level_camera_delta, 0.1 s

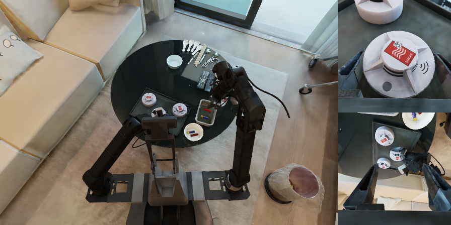R 195 801 485, -25 96 12, -25 6 -97, 68. L -70 1099 566, -20 47 86, 97 0 23, 96. Camera 1129, 0 88 47, 100 0 0

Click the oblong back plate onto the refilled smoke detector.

R500500500500500500501 L500500500500500500504
